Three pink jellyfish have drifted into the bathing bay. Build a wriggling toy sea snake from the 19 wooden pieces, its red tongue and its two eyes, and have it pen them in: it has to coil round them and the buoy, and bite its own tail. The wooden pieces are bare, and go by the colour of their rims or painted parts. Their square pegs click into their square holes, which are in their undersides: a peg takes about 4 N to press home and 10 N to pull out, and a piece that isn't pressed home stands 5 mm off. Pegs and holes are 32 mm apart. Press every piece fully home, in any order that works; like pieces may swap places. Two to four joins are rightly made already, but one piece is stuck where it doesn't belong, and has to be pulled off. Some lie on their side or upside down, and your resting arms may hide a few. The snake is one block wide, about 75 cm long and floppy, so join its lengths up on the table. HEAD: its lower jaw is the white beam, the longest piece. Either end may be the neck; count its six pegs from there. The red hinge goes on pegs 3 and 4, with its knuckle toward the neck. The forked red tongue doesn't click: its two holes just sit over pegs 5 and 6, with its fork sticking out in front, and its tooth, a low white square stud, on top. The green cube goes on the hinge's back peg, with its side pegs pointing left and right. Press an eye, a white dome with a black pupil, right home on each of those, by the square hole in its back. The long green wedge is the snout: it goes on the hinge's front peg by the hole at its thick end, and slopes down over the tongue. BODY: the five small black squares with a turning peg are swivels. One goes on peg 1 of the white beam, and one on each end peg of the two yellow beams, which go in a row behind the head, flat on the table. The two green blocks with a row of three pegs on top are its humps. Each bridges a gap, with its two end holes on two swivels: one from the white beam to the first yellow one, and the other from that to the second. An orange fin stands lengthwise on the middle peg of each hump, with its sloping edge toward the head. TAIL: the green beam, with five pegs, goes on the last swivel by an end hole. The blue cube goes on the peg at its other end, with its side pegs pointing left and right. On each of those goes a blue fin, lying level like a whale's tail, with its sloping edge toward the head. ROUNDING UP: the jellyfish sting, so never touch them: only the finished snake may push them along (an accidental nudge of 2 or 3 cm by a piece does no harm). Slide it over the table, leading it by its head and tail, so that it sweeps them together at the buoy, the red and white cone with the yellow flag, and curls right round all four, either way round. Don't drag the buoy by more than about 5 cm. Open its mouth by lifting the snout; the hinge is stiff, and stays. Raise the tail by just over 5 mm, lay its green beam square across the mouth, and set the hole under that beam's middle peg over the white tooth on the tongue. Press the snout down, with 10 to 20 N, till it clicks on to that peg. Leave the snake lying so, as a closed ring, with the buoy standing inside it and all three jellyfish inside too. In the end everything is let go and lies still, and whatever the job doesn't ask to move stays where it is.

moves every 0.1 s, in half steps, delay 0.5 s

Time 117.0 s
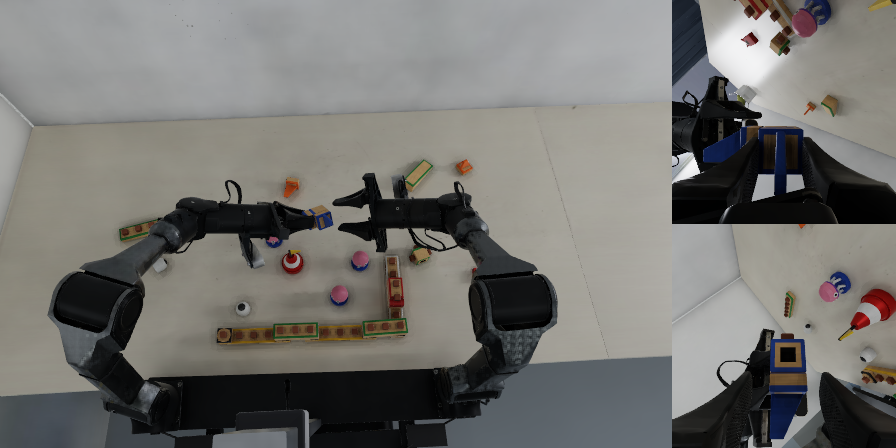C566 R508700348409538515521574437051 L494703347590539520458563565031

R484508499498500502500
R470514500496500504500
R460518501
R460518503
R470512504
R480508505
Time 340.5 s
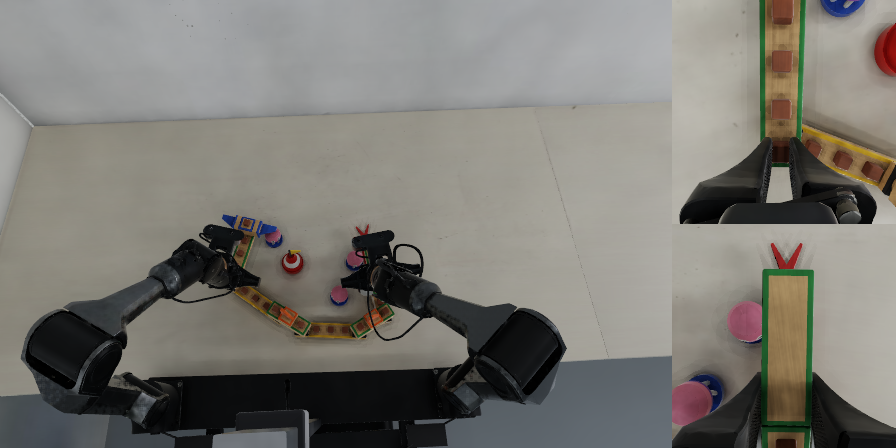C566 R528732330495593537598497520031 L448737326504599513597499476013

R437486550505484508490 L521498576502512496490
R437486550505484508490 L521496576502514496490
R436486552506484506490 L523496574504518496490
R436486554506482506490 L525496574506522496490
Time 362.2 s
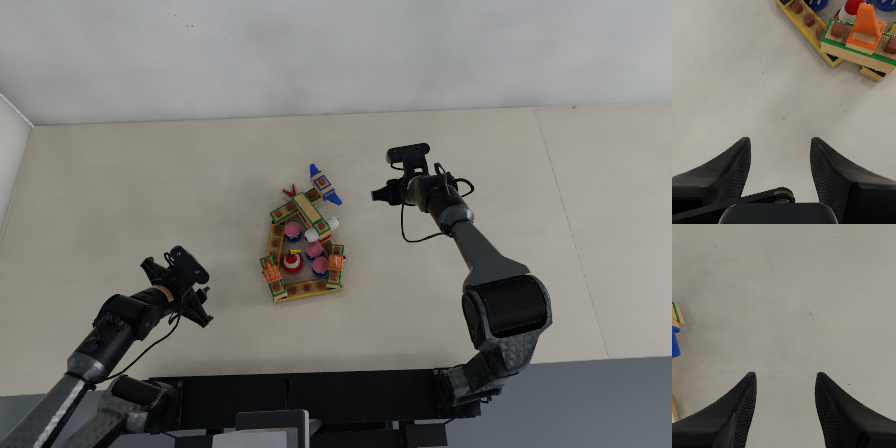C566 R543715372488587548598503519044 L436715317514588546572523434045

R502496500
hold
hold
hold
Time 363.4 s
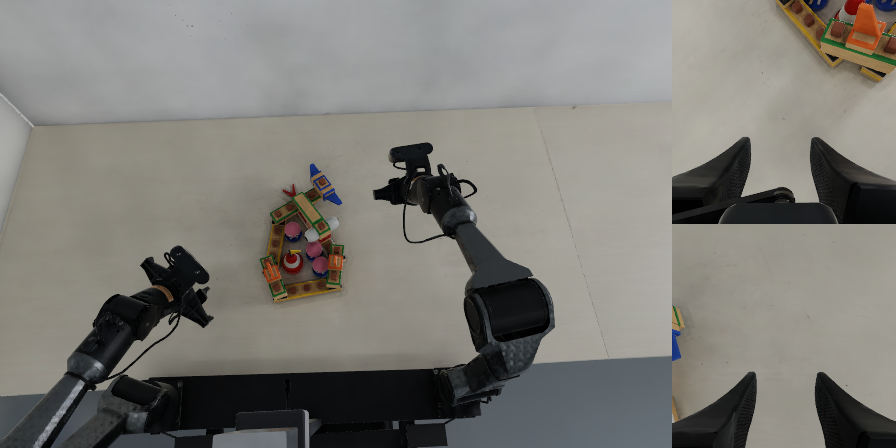C566 R544714373488586549598503518044 L436715317514588546572523434045

hold
hold
hold
hold
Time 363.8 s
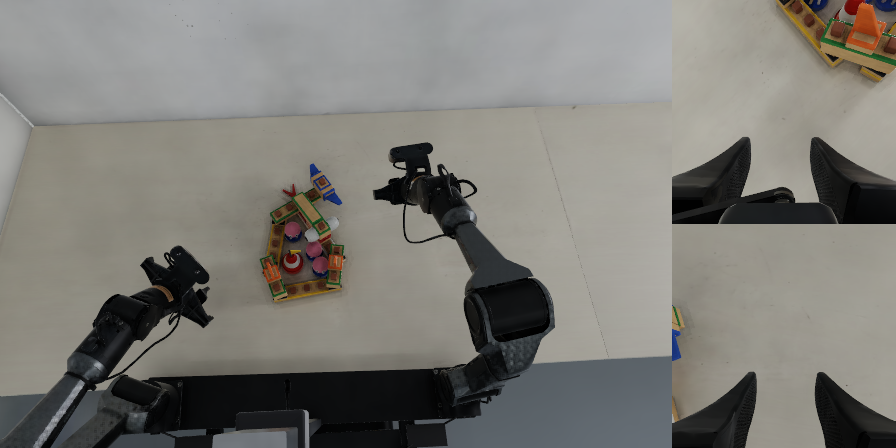C566 R544714373488586549598503518044 L436715317514588546572523434045

done
